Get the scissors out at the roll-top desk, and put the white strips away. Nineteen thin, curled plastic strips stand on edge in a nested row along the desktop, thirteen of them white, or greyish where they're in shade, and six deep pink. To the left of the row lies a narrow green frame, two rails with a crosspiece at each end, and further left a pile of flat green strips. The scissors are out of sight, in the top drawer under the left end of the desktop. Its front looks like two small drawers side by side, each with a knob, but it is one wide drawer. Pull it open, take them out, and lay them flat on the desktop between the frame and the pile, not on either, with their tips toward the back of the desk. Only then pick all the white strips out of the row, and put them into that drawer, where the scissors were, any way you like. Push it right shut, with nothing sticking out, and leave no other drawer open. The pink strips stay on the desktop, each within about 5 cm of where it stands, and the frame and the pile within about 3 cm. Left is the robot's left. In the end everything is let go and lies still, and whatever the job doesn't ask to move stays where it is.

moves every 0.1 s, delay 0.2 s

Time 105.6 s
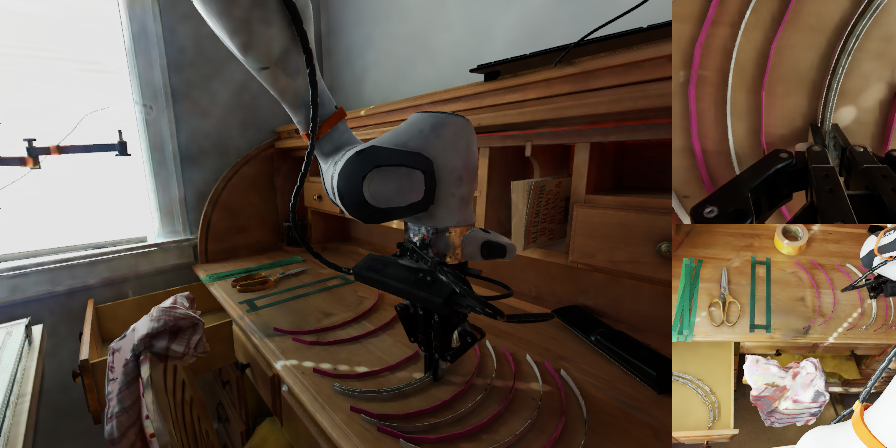C512 R532579353500600500438500578009e443439339

R498499500500500500495
R499499500500500500495
R499489500
R499479500
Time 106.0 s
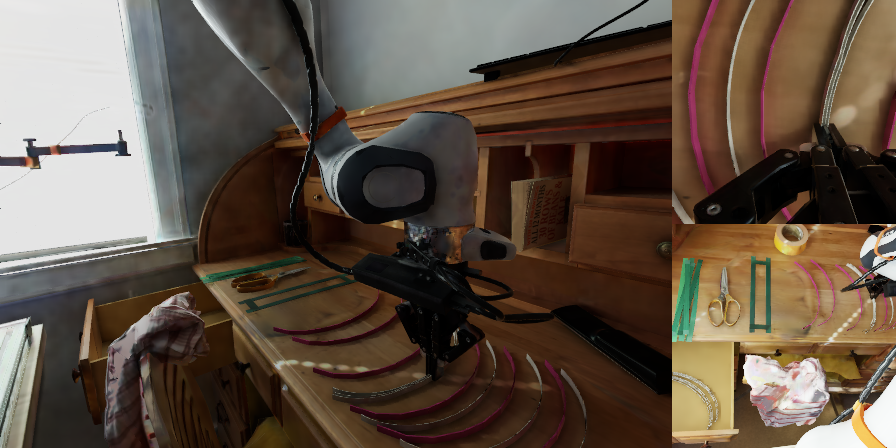C512 R532579353500600500438500579006e443438339

R498463500
R497449501
R488440505
R480437509
R469443517
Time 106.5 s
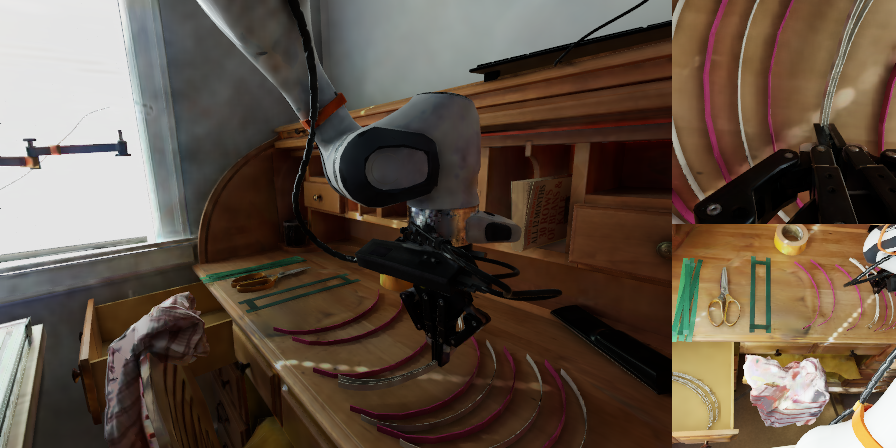C512 R534572354502600501438501579006e441435339

R462451523
R466467518499500503495
R473480510499500503495
R481490501
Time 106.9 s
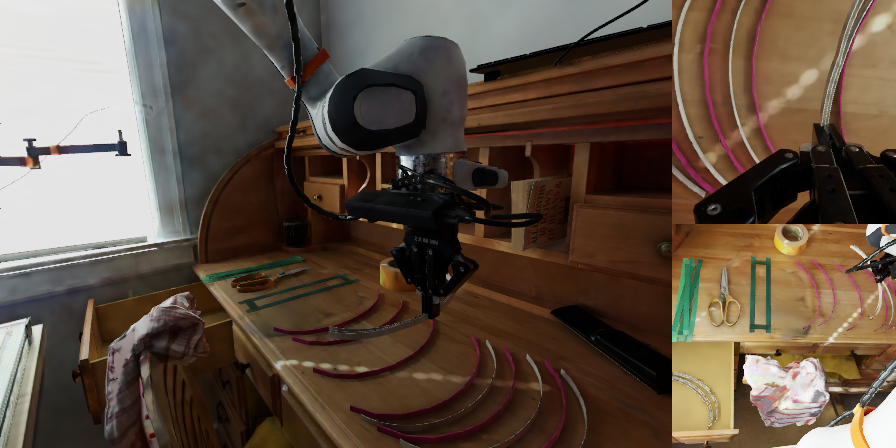C512 R531557359502600501438501579006e434426340

R486495496
R489496494
R492495495
R496494496
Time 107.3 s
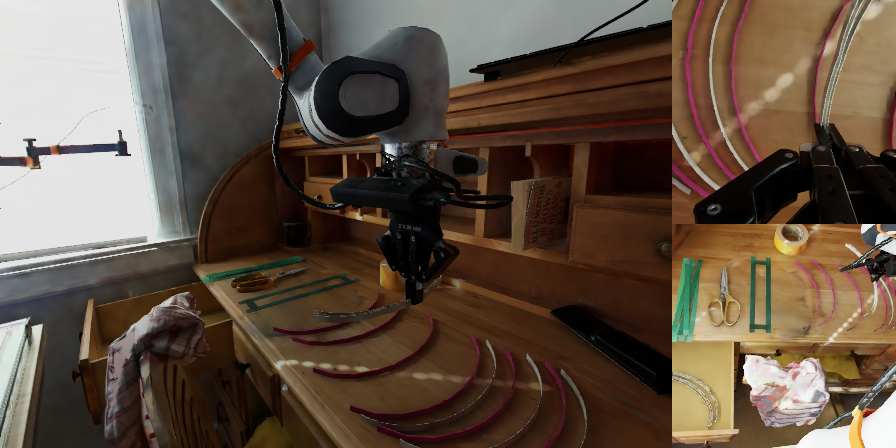C512 R526555361501600500439500579006e430423340

R498495497
R500497499
hold
R501502501
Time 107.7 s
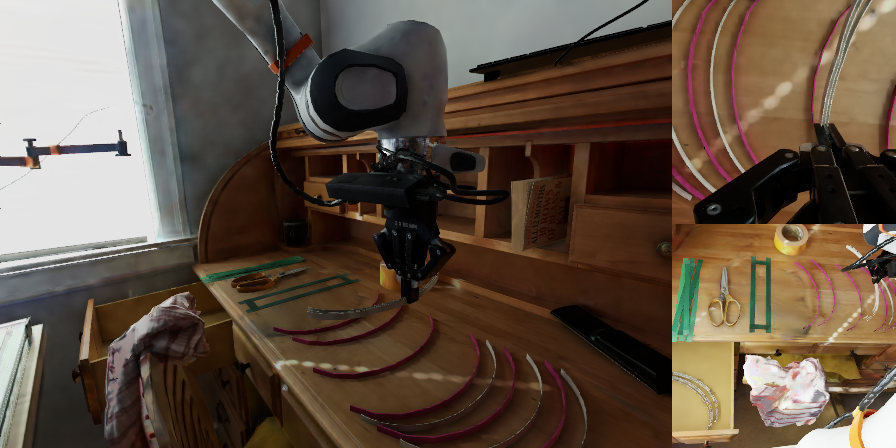C512 R525553360500600500439500579006e429422340

R501502502
R501502502
R501502501
R502502500
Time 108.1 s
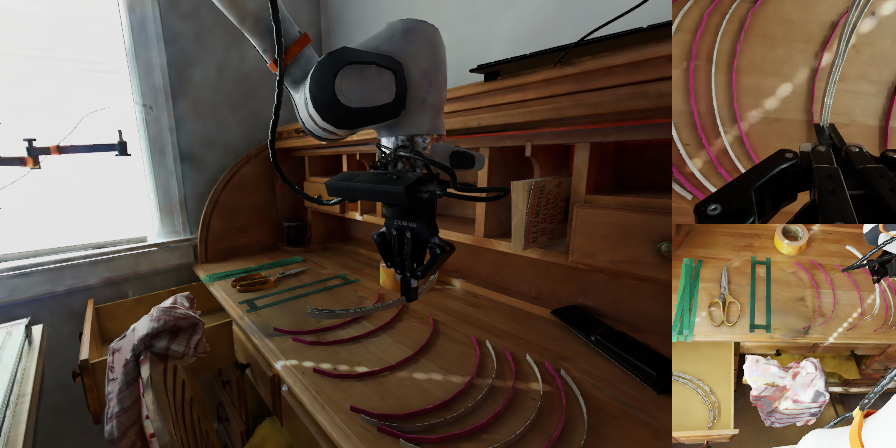C512 R524553360500600500438500579006e429421340

R502502500
R502502500
R502502501
R502502501
R502502501
R502502500
R502502500
R502501500
R502501500
R503500500
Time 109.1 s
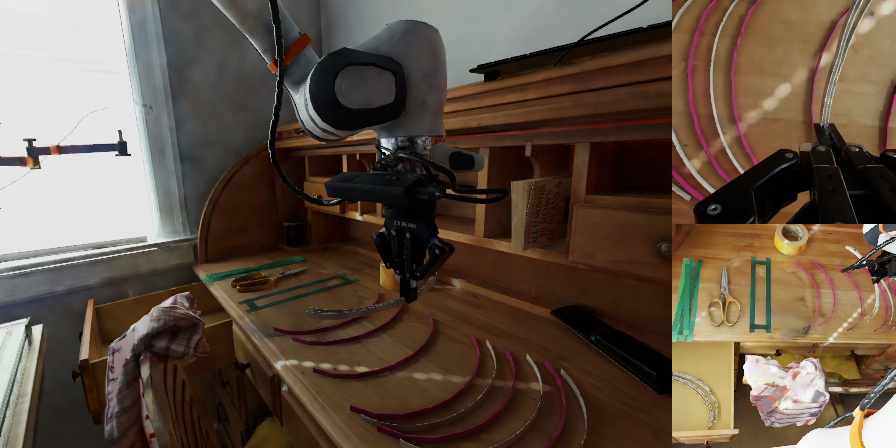C512 R524553360499600500438500579006e429421340

R503500500
R503500500
R498500511500498499495e499500503
R484501540501494500495e494497511
R460503581501488500495e485492523
R427505623501481500495e473487536
R433504601500485500495e474487531
R403501613500481499495e462481534
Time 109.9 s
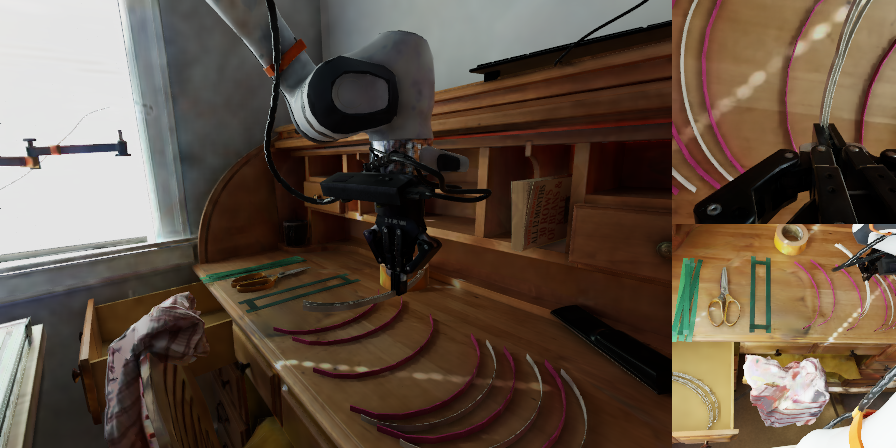C512 R520554373499600501433499574006e428421343

R374497613500476499495e450476532
R397494579500481498495e456477521
R367494581499478498495e446475520
R408492543499485498495e458479509
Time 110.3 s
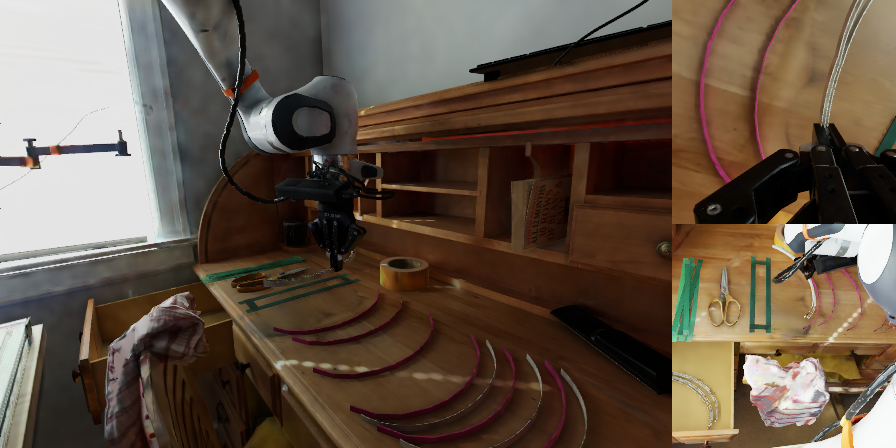C512 R493558411497600501419497559006e421420354

R379494546500480498495e450478508
R355495542500476498495e443477506
R382495527500481498495e453480502
R370495518500479497495e449479498
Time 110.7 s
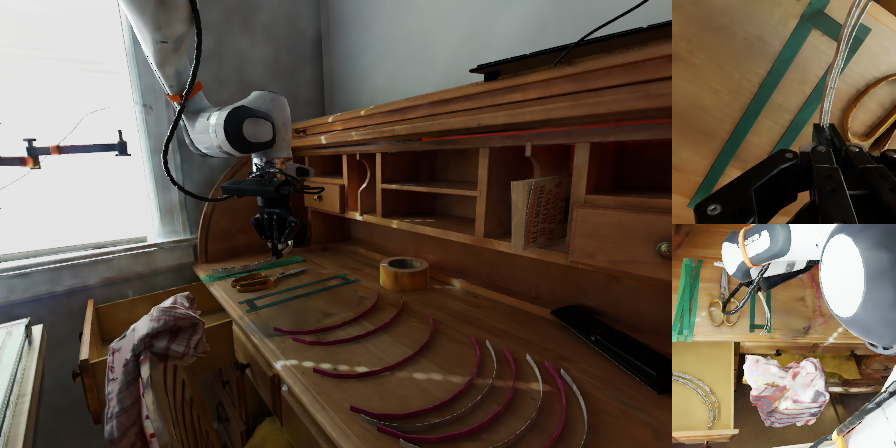C512 R459558433497600501409497541006e409415361

R380494503500480497495e451480492
R391495494500481497495e455482489
R416495488501485497495e463484488
R454494485501491497495e475488486
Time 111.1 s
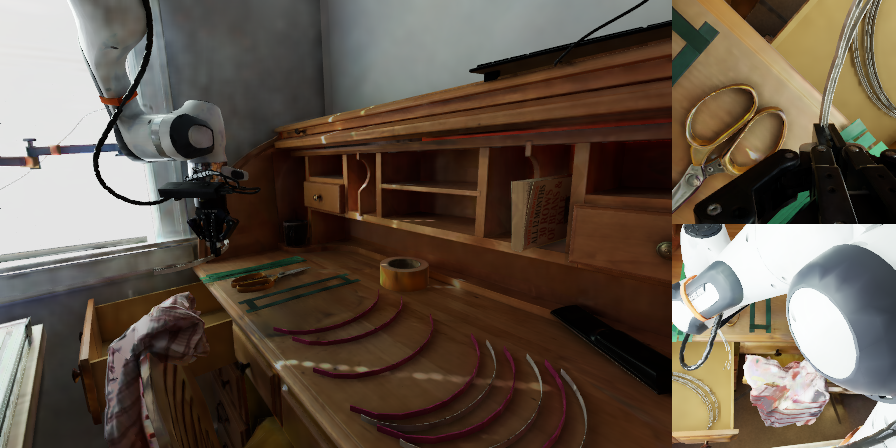C512 R419559443497600499402498519006e397412364

R484493485501496498495
R502494486
R505495489
R504496489
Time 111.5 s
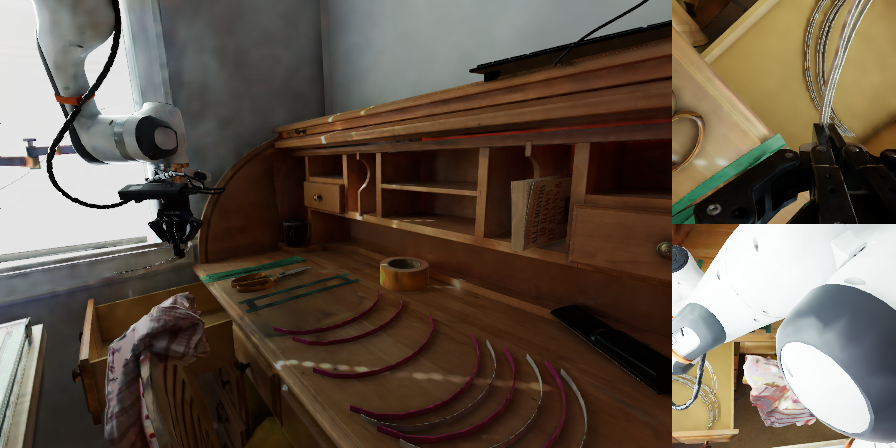C512 R401559443498600499400499509006e391410363

R503496489
R502496490
R501496493
R500496496
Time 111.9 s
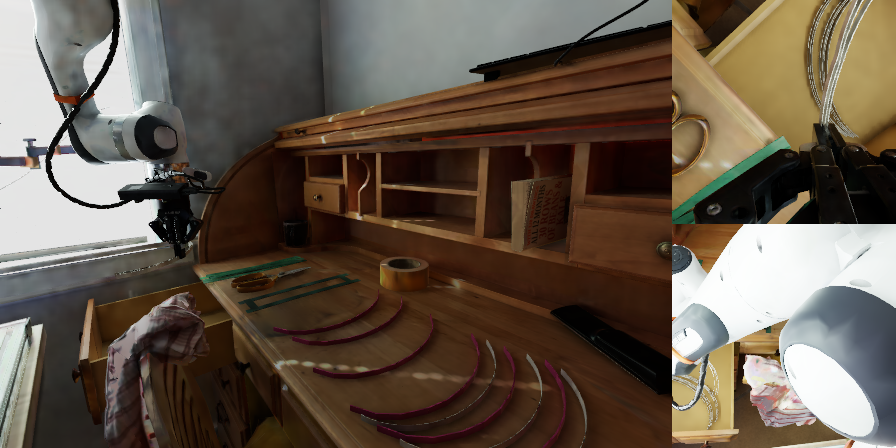C512 R402558441499600500400499510006e390409362

R499498499
hold
R499501502
R499502502
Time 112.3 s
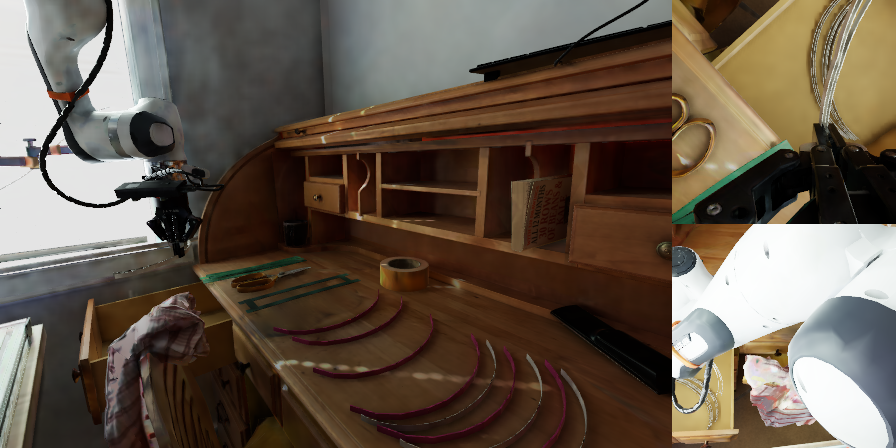C512 R403557439500600500400500509006e389408360

R498502502
R498502502
R498502502
R498502502
R499502502
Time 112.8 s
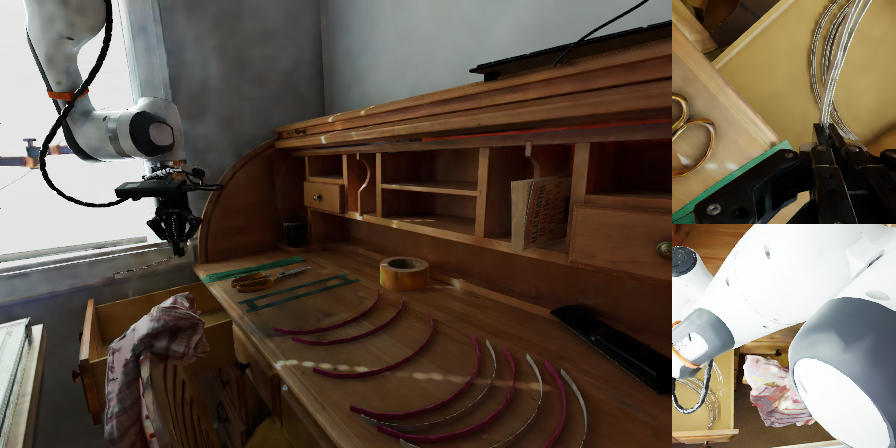C512 R403557439500600500400500509006e389408360

R500502502
R500502502
R500502502
R500502502
R500501502
R500501502
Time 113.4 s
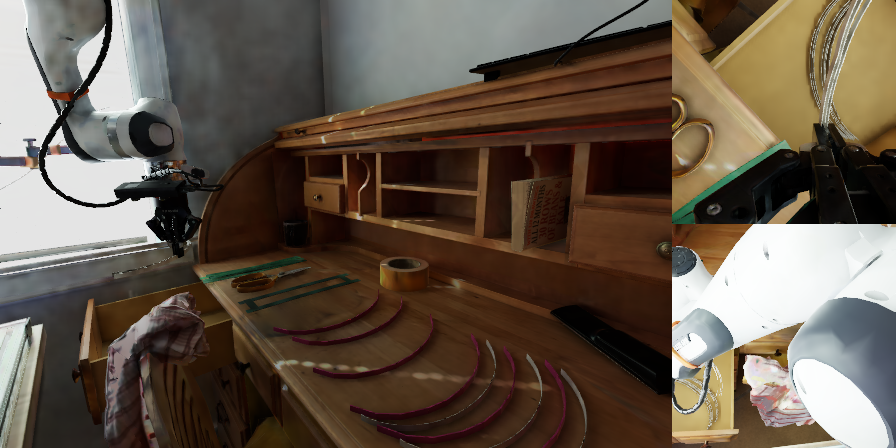C512 R402557439500600500400500509006e389408360

R501500502
R501500502
hold
hold
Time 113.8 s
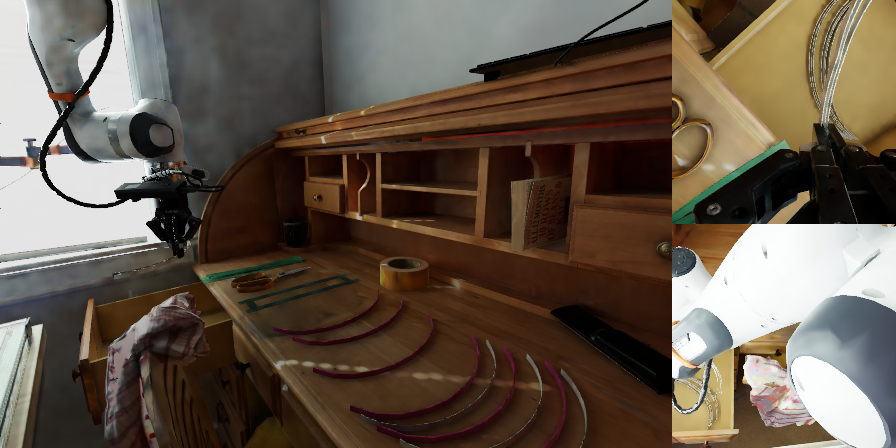C512 R402557440499600500400499509006e389408361

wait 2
R493513498
R487526497500498499495
R481539495500497499495
R483536494
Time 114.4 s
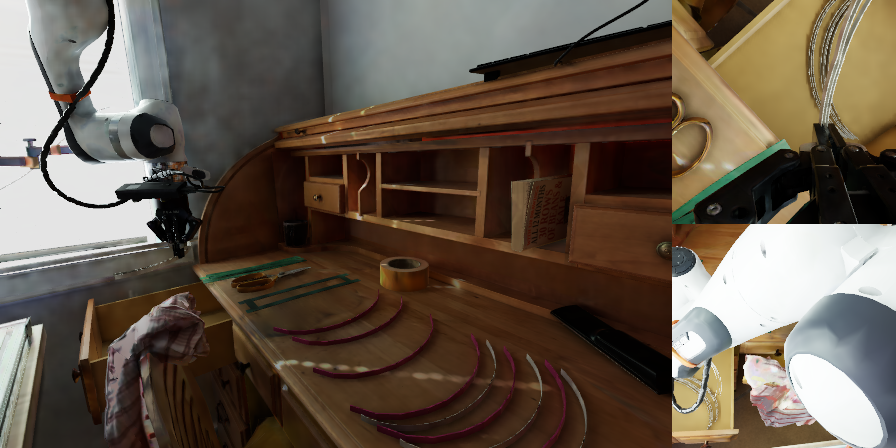C512 R402558440499600500400499509006e390409362

R487540494500498500495
R492542495500498499495
R494546497500498499495
R495537499
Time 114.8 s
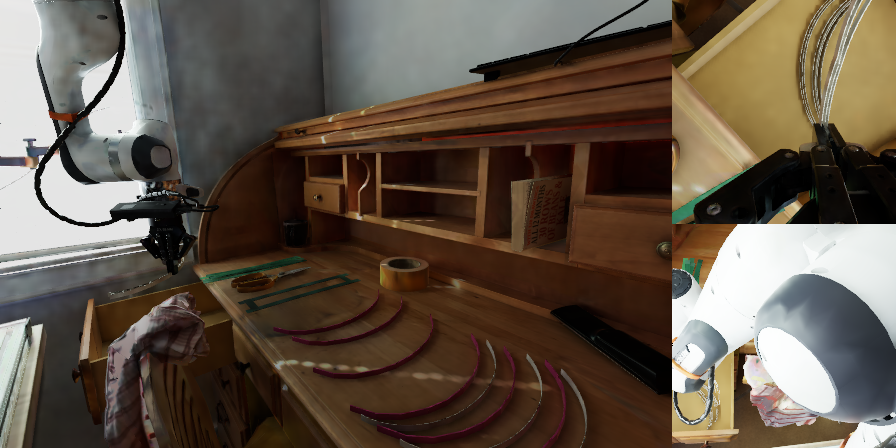C512 R397569439499600500400499505006e392414370

R496539502
R498541504
R499546504501500499495
R499539504
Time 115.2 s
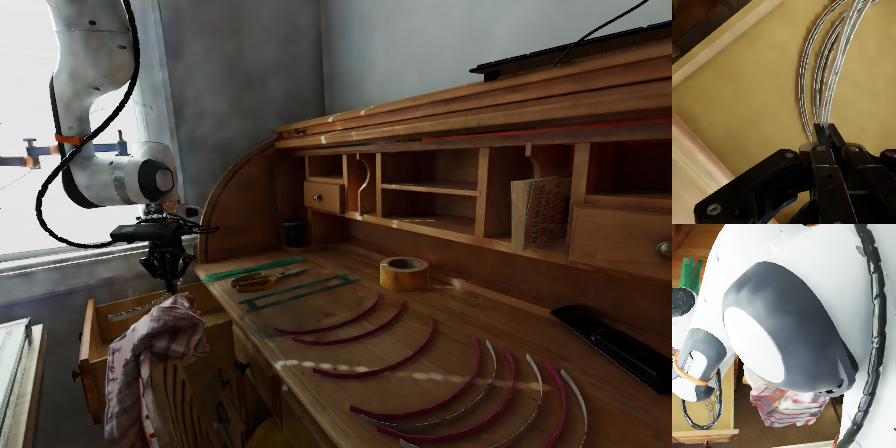C512 R396581437499600499400499502006e394420378

R498541503
R498543504
R498547505
R497539504
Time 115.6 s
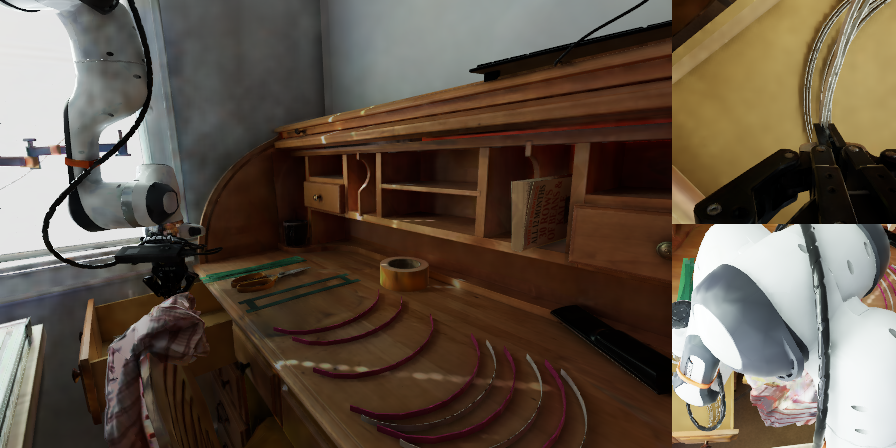C512 R397593437500600499400500502006e395429387

R497541505
R497543505
R497547505
R497539504
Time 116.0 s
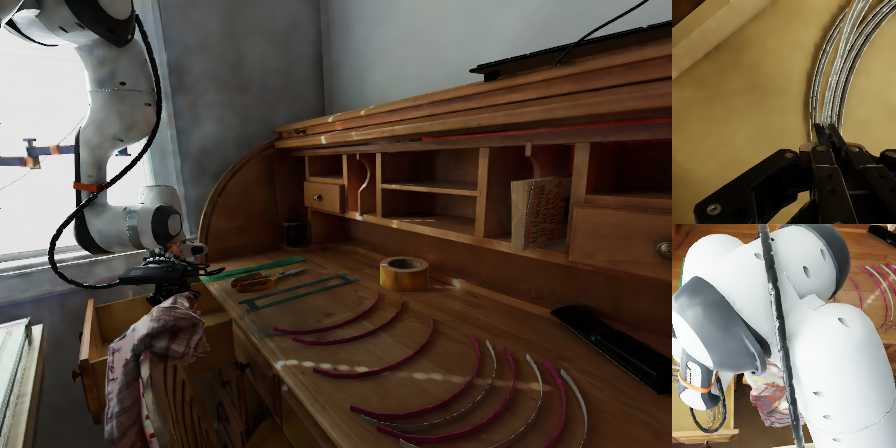C512 R397605437500600499400500502006e394439395

R496529504
R496519505
R496509506
R496503505
